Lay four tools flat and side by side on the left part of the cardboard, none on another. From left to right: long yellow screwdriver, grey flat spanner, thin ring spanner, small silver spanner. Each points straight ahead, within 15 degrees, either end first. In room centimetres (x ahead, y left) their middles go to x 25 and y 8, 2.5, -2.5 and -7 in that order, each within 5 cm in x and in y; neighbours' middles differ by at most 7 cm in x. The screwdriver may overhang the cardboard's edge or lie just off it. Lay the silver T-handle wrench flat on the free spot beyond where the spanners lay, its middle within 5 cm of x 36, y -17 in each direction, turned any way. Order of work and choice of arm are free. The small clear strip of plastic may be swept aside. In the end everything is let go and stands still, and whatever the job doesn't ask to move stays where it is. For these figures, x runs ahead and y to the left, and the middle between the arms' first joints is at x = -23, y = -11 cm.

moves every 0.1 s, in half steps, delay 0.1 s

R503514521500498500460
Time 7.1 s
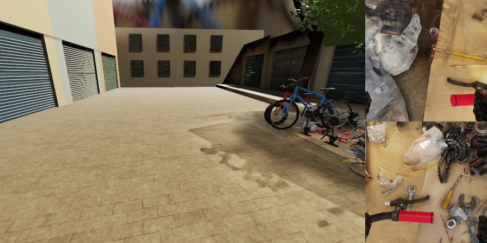C516 R999714891542590514524504403094 L999708999547588508521498402095

R508528541500496498460
R516552578499492496461
R523560596500492490481
R530564612502492484490
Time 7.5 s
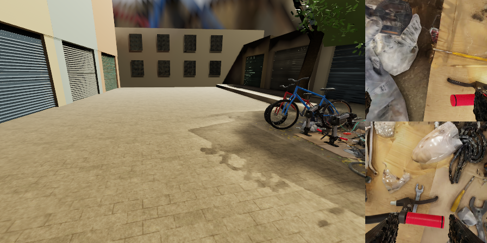C516 R999722901537592516531505405042 L999708999547588508521498402095

R539562617503496480500
R546562621503498478500
R553564626503498478500
R559574628505498481500
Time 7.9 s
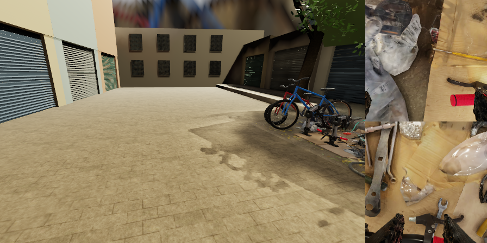C516 R999737923538591520542502409037 L999708999547588508521498402095

R558580632504498483500
R556580631505496481500
R554578633507494481500
R552584630507494481500
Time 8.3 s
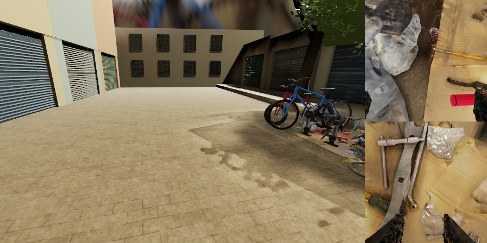C516 R999754945539590522549500413037 L999708999547588508521498402095

R550586630507494481500
R544588614506494483500
R541584601508494483500
R538562569508500485500
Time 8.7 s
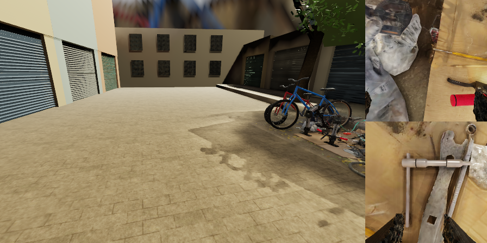C516 R999769961539589523554498416037 L999708999547588508521498402095

R532548545508502485500
R524522527507504487500
R517506515506504491500
R512502509504504493500
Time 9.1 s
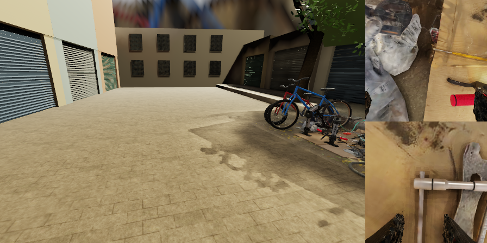C516 R999777967542587526555498417037 L999708999547588508521498402095

R509504504501504496500
R506506501
R504506499
R504506501
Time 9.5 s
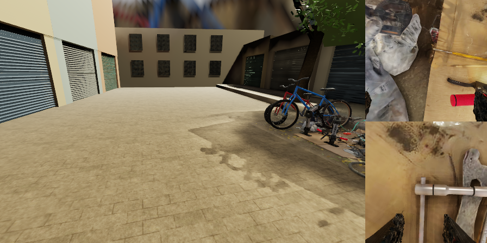C516 R999777968544586528555499416037 L999708999547588508521498402095

R504508499
R504508499
R504506501
R504508499
R504506499
R504508499
R504506499
R504506499
R504508499
R504506499
R504506499
R504506501
R504506501
R504506499
R504506501
R504506499
R504506499
R504508499
R500520498
R495534495
R495544495
R499546498
R505540503
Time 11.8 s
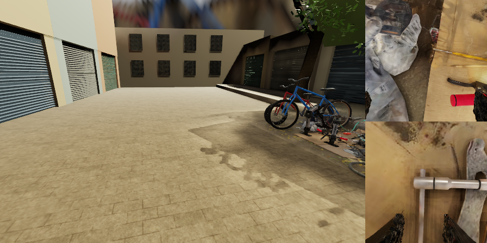C516 R999781967543586527555499416037 L999708999547588508521498402095

R507536504
R505534503
R504538501
R500536498
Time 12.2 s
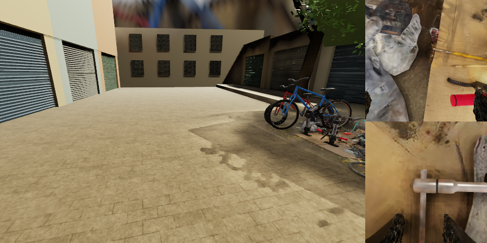C516 R999784968545584529555500416037 L999708999547588508521498402095

R496538493494502500500
R490538489493502502500
R489538487491502504500
R487538485490502506500
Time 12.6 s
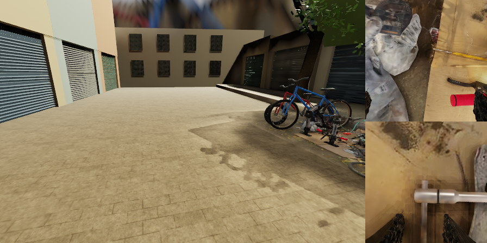C516 R999783969547583531554500416037 L999708999547588508521498402095

R485538484490502506500
R485538484490502506500
R485538484490502506500
R494518492495500503473
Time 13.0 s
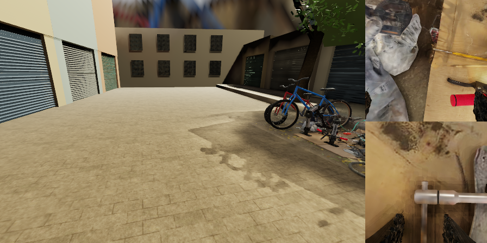C516 R999783970548582531554500416037 L999708999547588508521498402095

R500500500500500500473
R500498498500500500477
R502498499500500500490
hold
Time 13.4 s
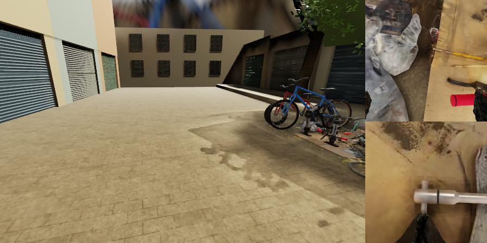C516 R999784970547582531554500416005 L999708999547588508521498402095

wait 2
R502458499
R504420499
R534390496501496502496
R565364497506492500496
R614380495513486497496
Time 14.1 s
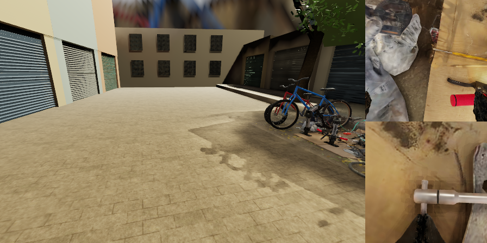C516 R999778969544585529554500416005 L999708999547588508521498402095

R636418490513480499496
R643466490509474504496
R636508492506468510496
R618520498507464512496
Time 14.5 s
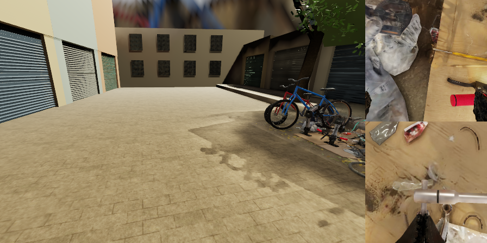C516 R999768966546582534556503417005 L999708999547588508521498402095

R611508503510464509496
R582510510509470506496
R555522512507474506496
R517536513502480507496
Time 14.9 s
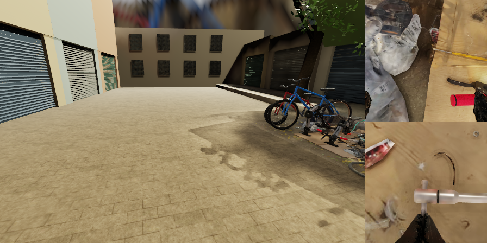C516 R999775964538584540563508423005 L999708999547588508521498402095

R505544514502484507496
R501530513503488503496
R507516514507490498496
R509508515509492496496
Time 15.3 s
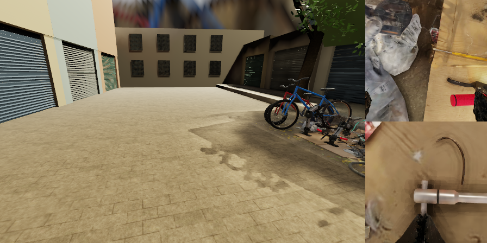C516 R999784964532587539566509426005 L999708999547588508521498402095

R509516513509492496496
R509516513509492496496
R506514510507494498496
R504514509506494500496
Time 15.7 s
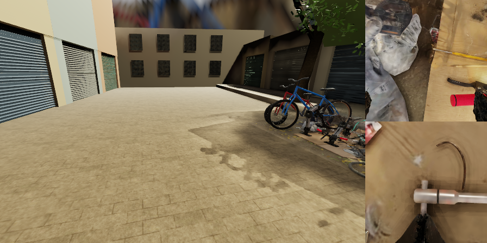C516 R999785964533585541567509426005 L999708999547588508521498402095

R502514507504494499496
R500514506504494501496
R500514506504494501496
R500514506504494501496
R500512506504494501496
R500514506504494501496
R500514506504494501496
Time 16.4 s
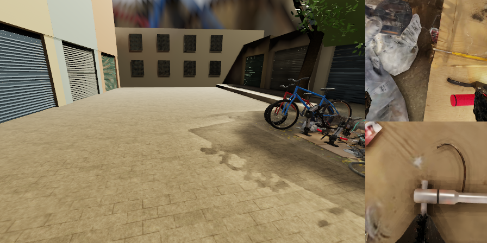C516 R999785965533585541567509427005 L999708999547588508521498402095

R500512506504494501496
R500512506504496501496
R501512504504496501496
R503512505504496501496
R501512504504496501496
R501512504504496501496
R503512505504496501496
R501512504504496501496
R501512504504496501496
R501512504504496501496
R501514504504496501496
R501512504504496501496
R501512504
R501512504
R503512505
R503512505504496501518
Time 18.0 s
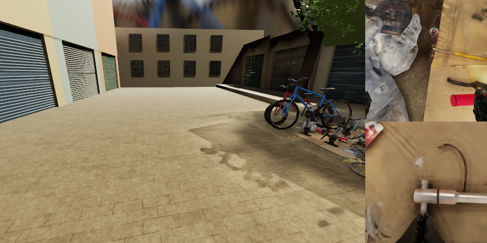C516 R999785965533585542568510427005 L999708999547588508521498402095

R503512505504496501518
R501512502502498500514
R499514498
R495514495
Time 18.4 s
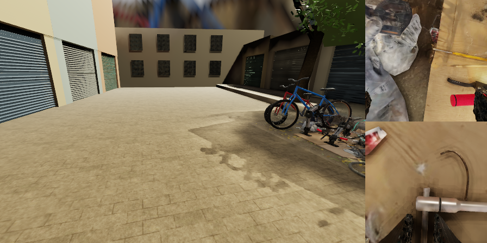C516 R999785966533583544569510428021 L999708999547588508521498402095

R495514495
R490476491
R486436488
R475408484497504505506
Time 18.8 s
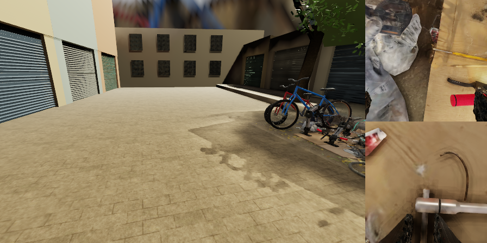C516 R999785966533583544569510429022 L999708999547588508521498402095

R466378481497508505506
R444372478497528503500
R426366473498548501500
R409382469496564501500
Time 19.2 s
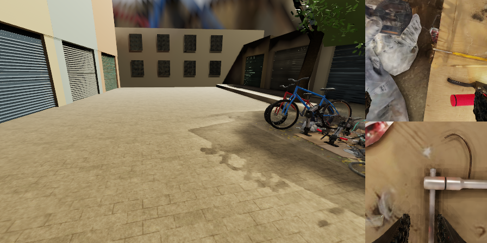C516 R999780963529587540565513425027 L999708999547588508521498402095

R403406476493570502500
R417448475494564500500
R434480467495556497500
R461494466498542493500
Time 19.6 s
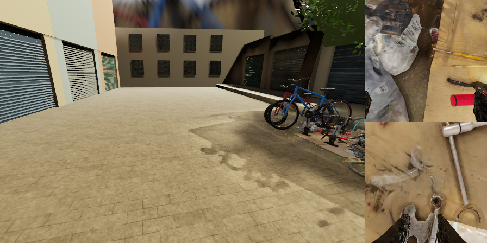C516 R999775961532591528544512411027 L999708999547588508521498402095

R485488476501530488500
R513460491505520481500
R521440499507514479500
R523430498505512479500
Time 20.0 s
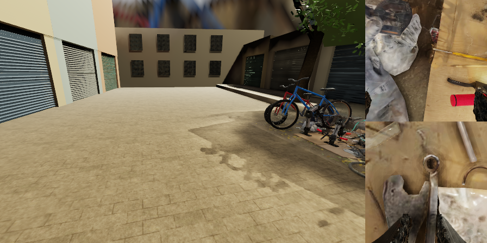C516 R999783957531593521533510406027 L999708999547588508521498402095

R517434496504510483500
R514434495504508484500
R512436495504508484500
R511436497504508484500
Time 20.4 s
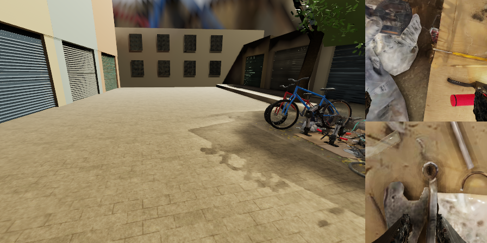C516 R999782957533592522532511406027 L999708999547588508521498402095

R511436497504508484500
R511436497504508484500
R512436495501508486500
R512436495501508486500
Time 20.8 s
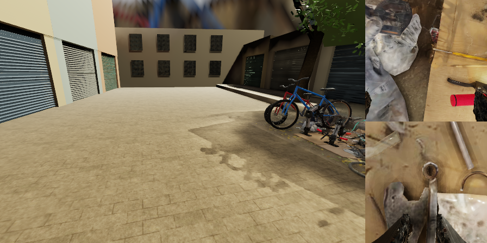C516 R999782957533592522532511406027 L999708999547588508521498402095

R512436495501508486500
R512436495501506486500
R512436495501506486500
R512436495501506486500
R511436497501506486500
R511434497501506486500
R509440496503506486500
R507448498502506490500
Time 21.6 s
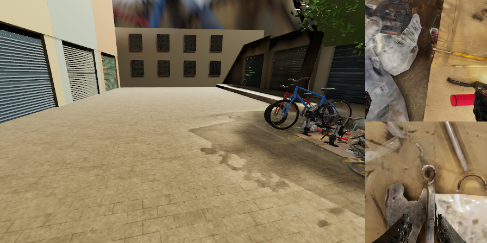C516 R999781957535591522531510406027 L999708999547588508521498402095

R507454498502506490500
R507456498502506490500
R507456498502506490500
R507456498502506490500
R507456498500504490500
R505456497500504490500
R504468491500504490500
R504478484499504489500
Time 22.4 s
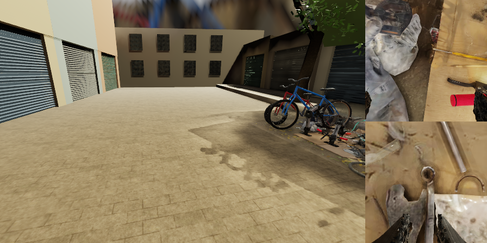C516 R999780957536591522531510405027 L999708999547588508521498402095

R504486484499504489500
R506486491499504489500
R511484497501504488500
R511490497500504490500
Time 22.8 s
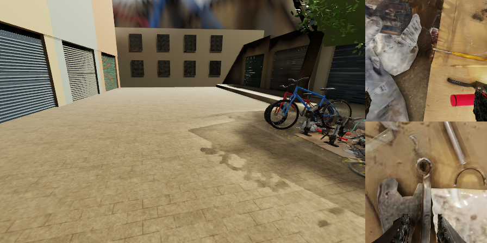C516 R999783956536591521531509405027 L999708999547588508521498402095

R509498496500504490500
R507504496500504492500
R505512495498504493500
R506520493497504495500
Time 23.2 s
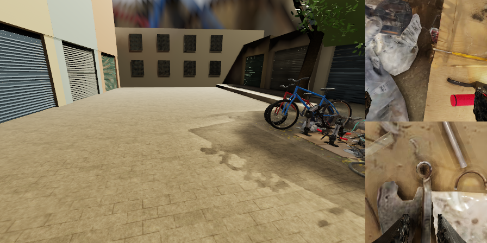C516 R999783956538590522531510405027 L999708999547588508521498402095

R504528493497504495500
R502536490497504497500
R499536489494504499500
R495534486493504502500
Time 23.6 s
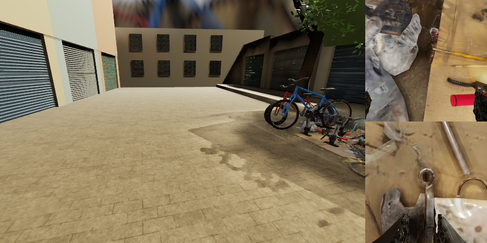C516 R999783957541588524531511406027 L999708999547588508521498402095

R491534485491504504500
R492532484491504504500
R492534484490504506500
R492534484490504506500
R489532485490504506500
R489534485490504506500
R490534483490504506500
R492534484490504506500
R490534483490504506500
R490534483490504506500
R490534483490504506500
R490534483490504506500
R489534485490504506500
R496516493495502503483
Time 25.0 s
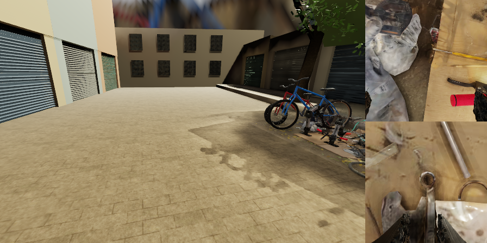C516 R999783958542587525532512406027 L999708999547588508521498402095

R500500500500500500483
R500500498500500500481
R499502498500500502490
R497502497500500502493
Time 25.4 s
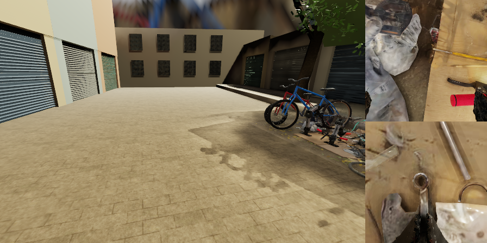C516 R999783958543587525532512406008 L999708999547588508521498402095

R497502497500500502493
R497502497500500502493
R498458500
R498412501
R505392545502506499493
R517378591510510494493
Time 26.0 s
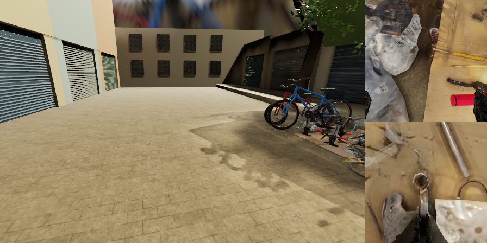C516 R999781958541588524531511406008 L999708999547588508521498402095

R525406634515518491493
R517464655514522495493
R508526626507524504493
R508552593505526505493
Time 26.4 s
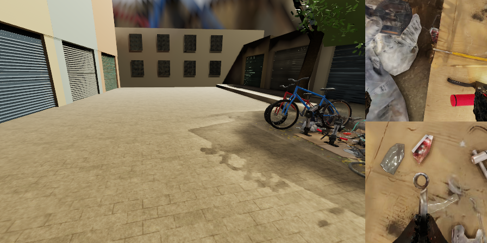C516 R999768982547583530529518406008 L999708999547588508521498402095

R511550548503522505493
R518538525501518502493
R518520509502512499493
R517514508505510497493
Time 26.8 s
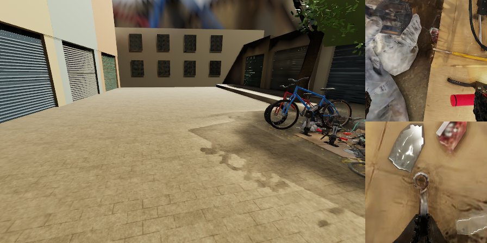C516 R999781991544586527523518404008 L999708999547588508521498402095

R515520506503508495493
R515532506503508495493
R515530506503508495493
R515526506503508495493
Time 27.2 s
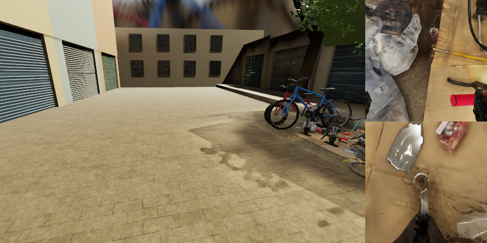C516 R999783991544586526522518404008 L999708999547588508521498402095

R515520506503508495493
R515518506503508495493
R513518505503508495493
R513518505503508495493
R513518505503508495493
R513518505503508495493
R513518505503508495520
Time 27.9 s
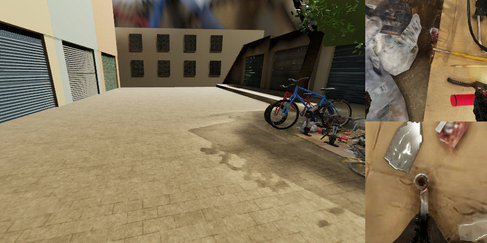C516 R999783991544586527522519404008 L999708999547588508521498402095

R513518505503508495520
R512518503501506496515
R506510500
R499510496
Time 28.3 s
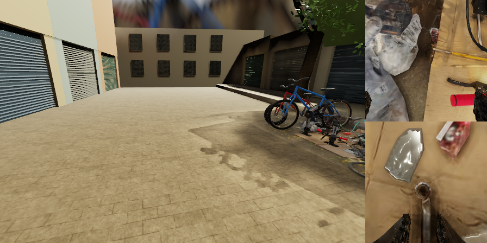C516 R999784992547584528520521404026 L999708999547588508521498402095

R496510493
R492470492
R485430492
R468402463494500509520
